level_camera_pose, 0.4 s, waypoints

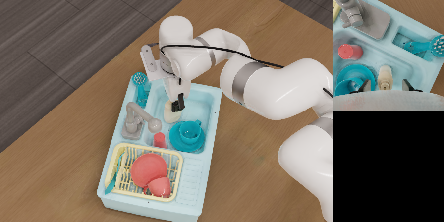R 20 1108 751, 0 100 0, -27 0 96, 54. Camera 1243, 0 84 54, 100 0 0
R505777438500600500473500596054

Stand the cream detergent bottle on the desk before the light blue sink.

R504785437500600500473500596054
